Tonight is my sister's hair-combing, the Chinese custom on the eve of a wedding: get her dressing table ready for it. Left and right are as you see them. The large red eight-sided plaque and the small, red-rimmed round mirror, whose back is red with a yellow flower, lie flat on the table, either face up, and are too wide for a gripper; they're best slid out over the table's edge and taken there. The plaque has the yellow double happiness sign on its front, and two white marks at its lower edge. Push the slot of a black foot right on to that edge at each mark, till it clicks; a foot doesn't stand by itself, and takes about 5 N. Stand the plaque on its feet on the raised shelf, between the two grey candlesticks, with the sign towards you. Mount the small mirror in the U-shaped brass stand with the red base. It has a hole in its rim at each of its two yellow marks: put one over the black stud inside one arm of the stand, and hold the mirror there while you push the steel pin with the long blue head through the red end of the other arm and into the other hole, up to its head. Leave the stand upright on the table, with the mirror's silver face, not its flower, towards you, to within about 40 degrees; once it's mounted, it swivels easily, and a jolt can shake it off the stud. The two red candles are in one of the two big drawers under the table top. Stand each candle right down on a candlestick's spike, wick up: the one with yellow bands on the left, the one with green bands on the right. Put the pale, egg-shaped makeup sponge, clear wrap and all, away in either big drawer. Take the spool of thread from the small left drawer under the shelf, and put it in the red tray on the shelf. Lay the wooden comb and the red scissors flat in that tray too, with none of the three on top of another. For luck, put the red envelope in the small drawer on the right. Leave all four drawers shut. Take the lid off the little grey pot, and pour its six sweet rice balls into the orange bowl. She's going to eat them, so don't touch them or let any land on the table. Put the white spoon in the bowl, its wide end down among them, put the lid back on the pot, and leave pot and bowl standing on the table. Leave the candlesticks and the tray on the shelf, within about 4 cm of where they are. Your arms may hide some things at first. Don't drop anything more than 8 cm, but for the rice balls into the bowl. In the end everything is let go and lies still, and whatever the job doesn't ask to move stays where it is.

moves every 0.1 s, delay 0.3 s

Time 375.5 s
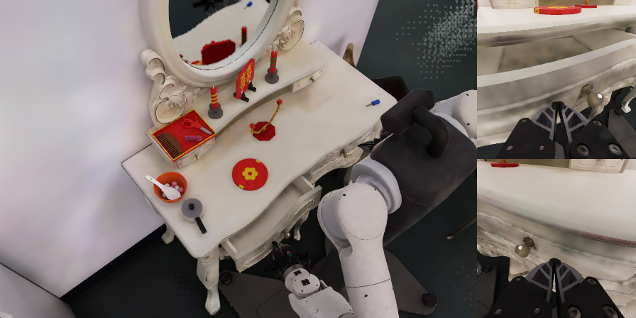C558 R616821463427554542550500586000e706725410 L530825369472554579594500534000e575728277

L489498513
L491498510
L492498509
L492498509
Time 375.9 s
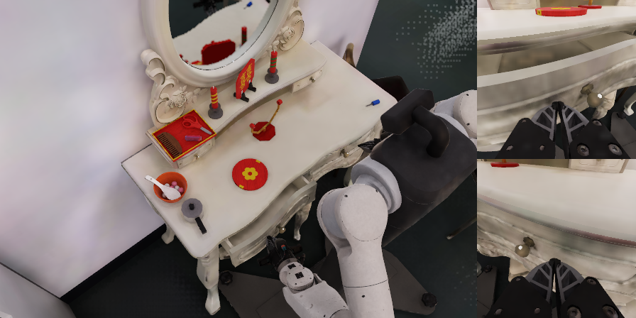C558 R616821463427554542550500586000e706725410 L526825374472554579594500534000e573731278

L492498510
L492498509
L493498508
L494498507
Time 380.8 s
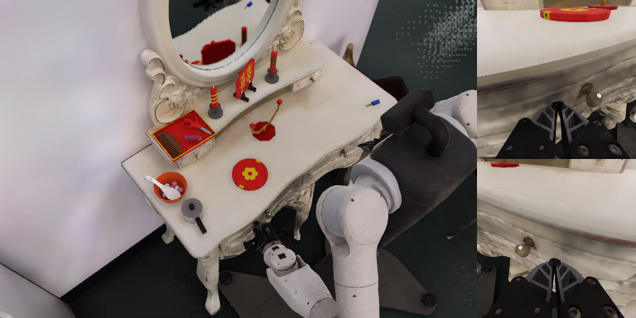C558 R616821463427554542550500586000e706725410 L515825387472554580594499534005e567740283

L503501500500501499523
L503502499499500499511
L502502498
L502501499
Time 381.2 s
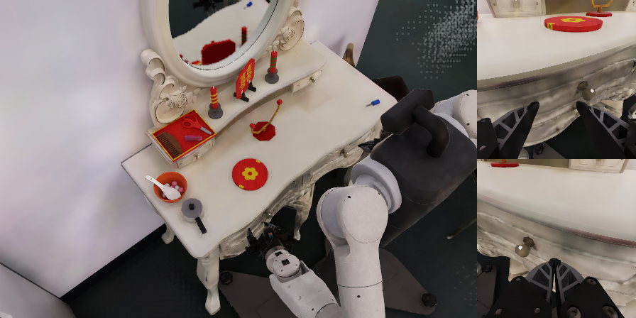C558 R616821463427554542550500586000e706725410 L517821382472554580594500534059e568735280

L503501499
L503502499
L503502498
L503502498
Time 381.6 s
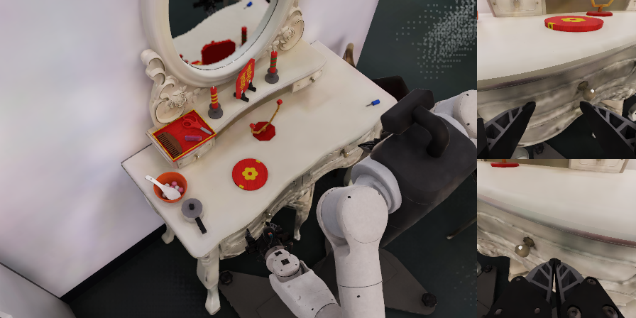C558 R616821463427554542550500586000e706725410 L517821382472554579594500534065e568735280

L503502498
L503502498
L503502498
L502502499
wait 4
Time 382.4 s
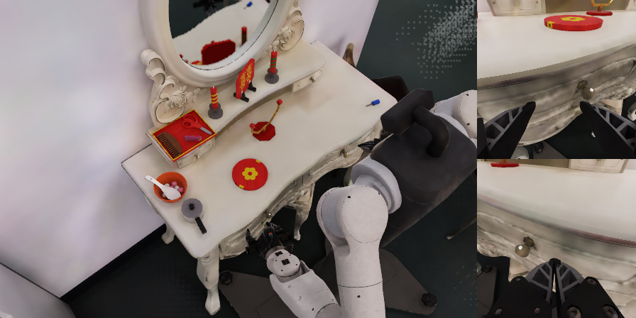C558 R616821463427554542550500586000e706725410 L517821381472554579594499534065e569735280

L500499498e500499499
L495495493499501500500e502495497
L488489485498502501500e503490495
L483482479497502502500e505484493
L481477474495503501500e506480491
L481472471494505501500e506476490
L482467469493506502500e506473490
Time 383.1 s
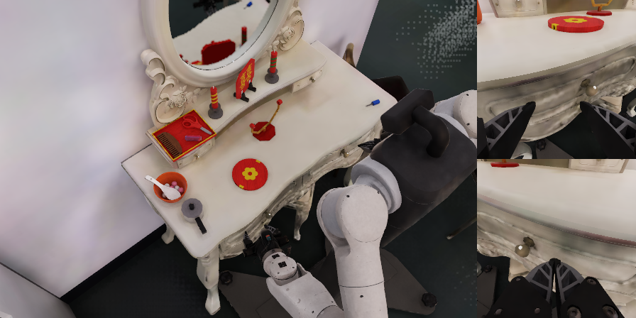C558 R616821463427554542550500586000e706725410 L514818377473556578595501532065e569732278

L486465469492507502500e507471491
L490463471492508502500e506470492
L494463473491509501500e504470493
L498466477491509500500e503471495
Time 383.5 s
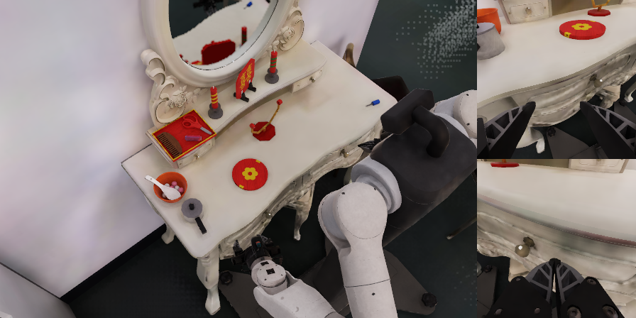C558 R616821463427554542550500586000e706725410 L508807365479563574597504524065e572722274

L501469482491508500500e502474496
L503475485492507500500e502478498
L504480490494506500500e502483499
L503488494497504500500e501490499
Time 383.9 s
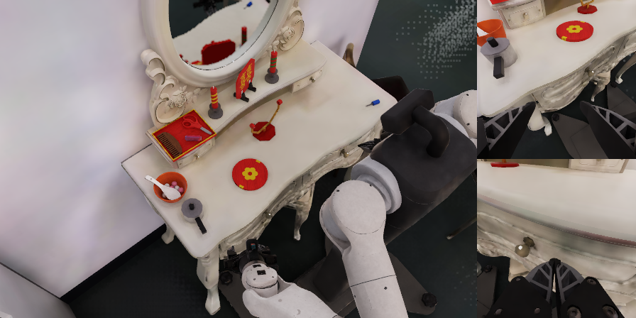C558 R616821463427554542550500586000e706725410 L506793354487572568599507511065e574711272

L501495499e500496500
hold
hold
hold
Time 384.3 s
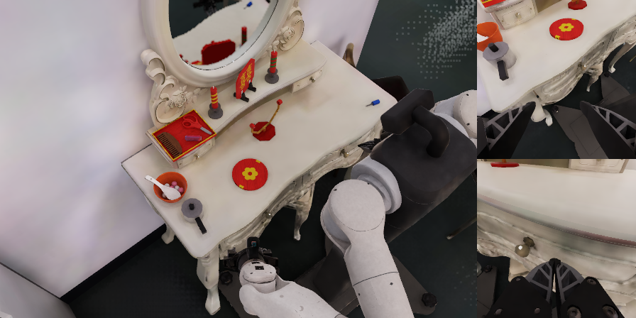C558 R616821463427554542550500586000e706725410 L507787350492577563600507504065e574705271

hold
Le499500500
L499501502499503501500e494500499
L497503504499506501500e486500498
L495505506499509501500e478500498
L493506507498511502500e472500498
L492507509498514502500e466500500
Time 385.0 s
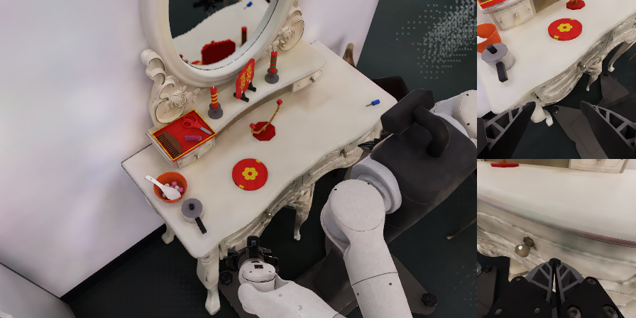C558 R616821463427554542550500586000e706725410 L507787351494577563600508501065e572705271

L491508512498516503500e460500502
L489509514497518504500e455500505
L489509516497520503500e451500509
L488509518497522504500e448500513
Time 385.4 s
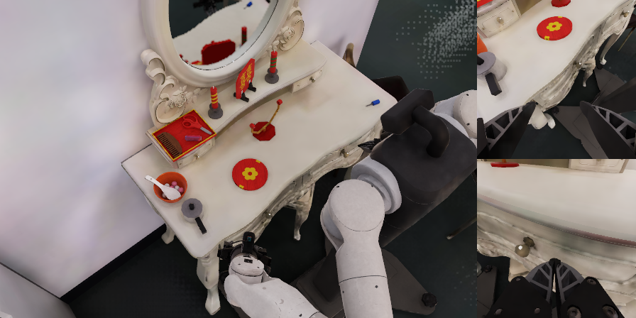C558 R616821463427554542550500586000e706725410 L504789355503579562598510482065e559705271

L486509521496523505500e446499519
L486509524496524505500e444499525
L486508527496525505500e445498531
L486507529495526506500e447497537
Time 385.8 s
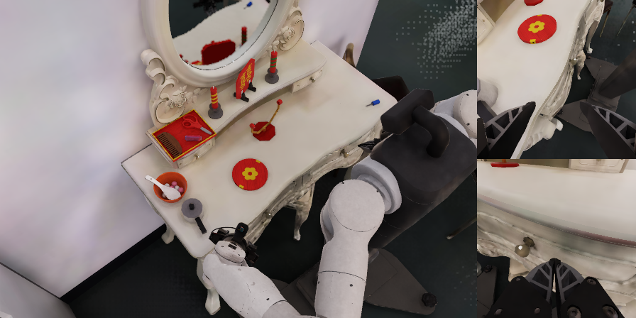C558 R616821463427554542550500586000e706725410 L500793362517582555587514453065e538704275

L486506533496527507500e449497542
L487505535496527507500e454496548
L489504537495527507500e458495552
L492504539495527507500e464495556
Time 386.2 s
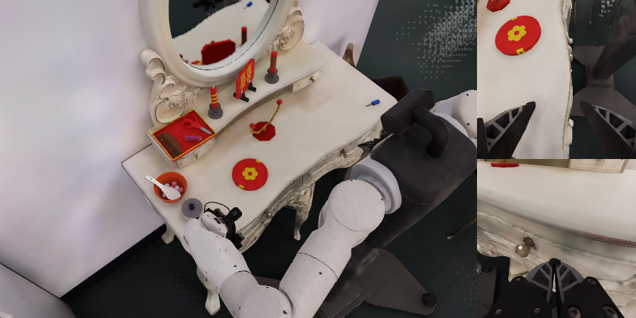C558 R616821463427554542550500586000e706725410 L495796374529586541563516424065e516703289

L492501541496526508500e470493558
L493500541496526509500e476493558
L497499541496525508500e482494559
L500498542496523508500e488494558
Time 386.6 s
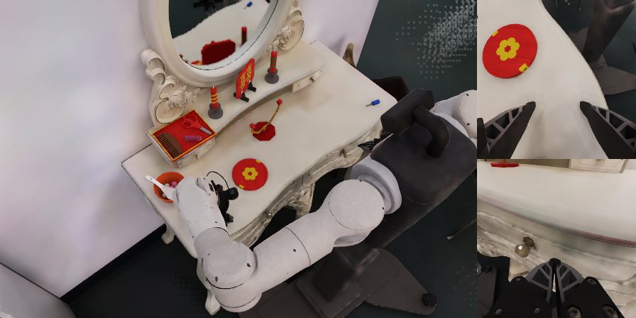C558 R616821463427554542550500586000e706725410 L492797390533592523526515405065e499702310

L501497541496522508500e493494556
L504495539497521508500e498494552
L504494537498519508500e502494547
L506495534498517507500e504495543
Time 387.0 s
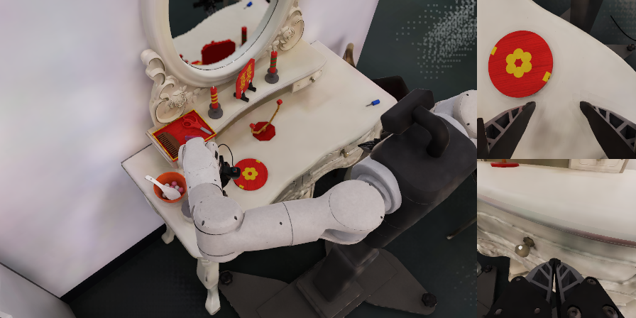C558 R616821463427554542550500586000e706725410 L492797408528596507489510401065e492699334

L506496529498515506500e506496538
L506496525498513505500e507497531
L505496519498510504500e506497524
L504497514499507503500e505498517
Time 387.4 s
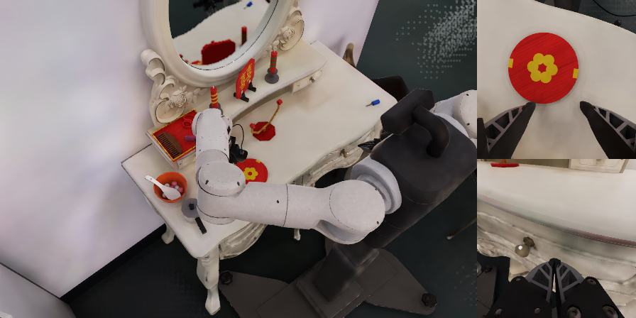C558 R616821463427554542550500586000e706725410 L495795423518598497462504408065e492697353

L501499508500504502500e503499509
L499500503e501499503
hold
hold
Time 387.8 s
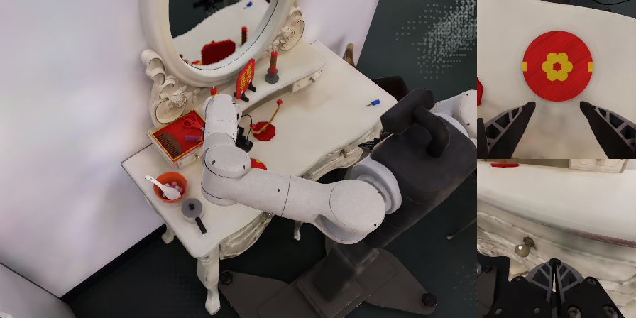C558 R616821463427554542550500586000e706725410 L497794430513599493450501413065e494696362

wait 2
L499506500
L499512500
L500516498
L500516498
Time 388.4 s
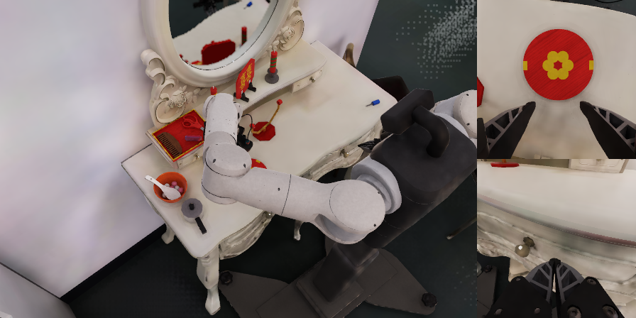C558 R616821463427554542550500586000e706725410 L497794431512599493449501414065e495696363

L500514499
L502512498
L504511497
L507508493
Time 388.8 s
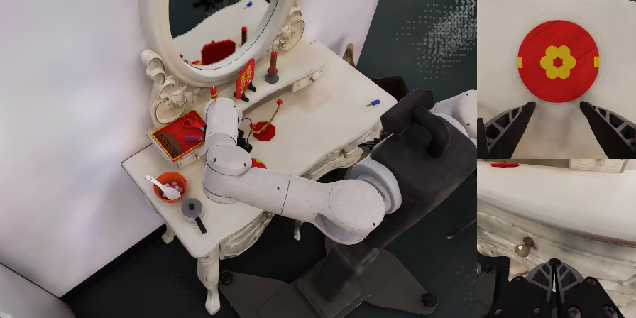C558 R616821463427554542550500586000e706725410 L497799431512599494449501414065e495698364

L511504489
L509501489
L509500490
L510500489
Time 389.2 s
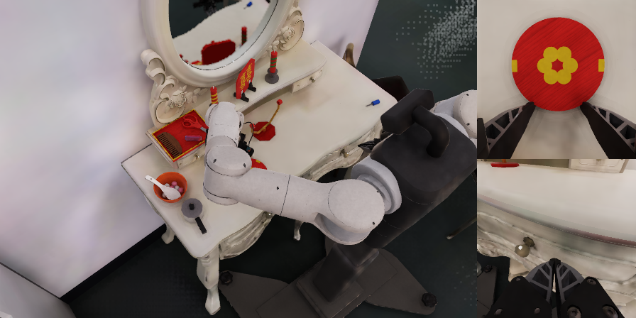C558 R616821463427554542550500586000e706725410 L499803429512599493449500414065e495699364

L510500489
L509500489
L509500488
L509501489
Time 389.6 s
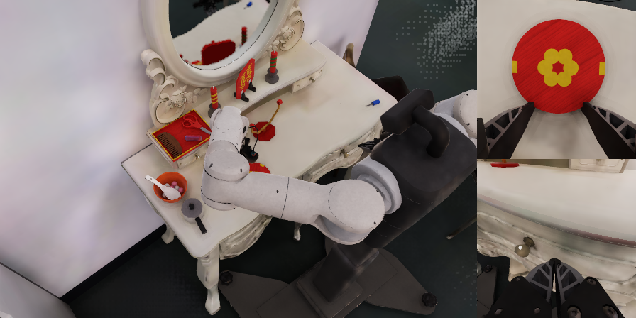C558 R616821463427554542550500586000e706725410 L502803425512599493449500414066e494699360

L510500489
L510500488
L509500489
L509501489
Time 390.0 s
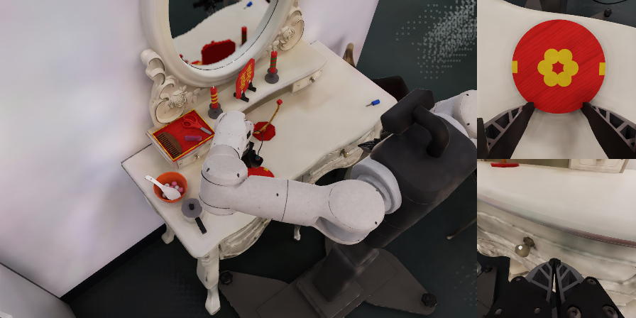C558 R616821463427554542550500586000e706725410 L506803421512599493449500414066e493698357

L509500488
L509500489
L508500490
L509500489
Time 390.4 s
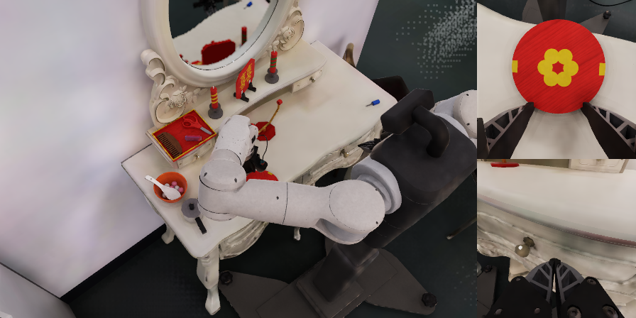C558 R616821463427554542550500586000e706725410 L509803417512599493449500414066e492697353

L510500488
L510500489
L506500493
L502500496
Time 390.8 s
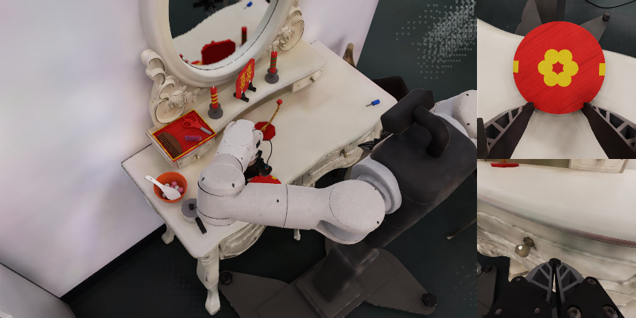C558 R616821463427554542550500586000e706725410 L512803413512599493449501414066e492697350

hold
L498496500
L497492501
L497476502
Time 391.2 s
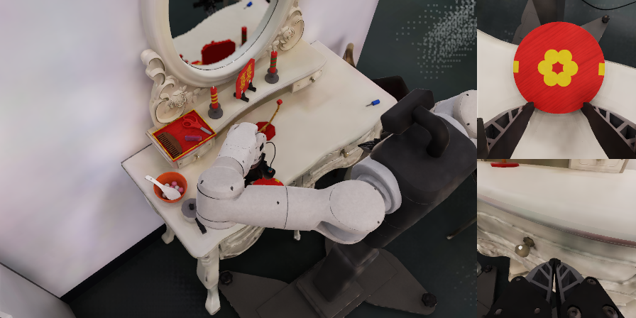C558 R616821463427554542550500586000e706725410 L514803411512599493449501414066e492697348

L497461502
L498472503
L500491501
L501500498
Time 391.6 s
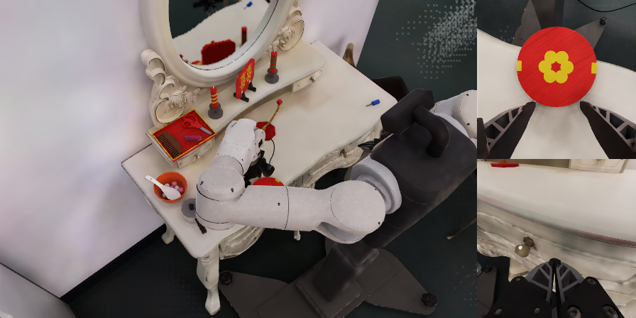C558 R616821463427554542550500586000e706725410 L513796411512599493449500414066e492695347

L501500498
hold
hold
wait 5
L500499500500500500464
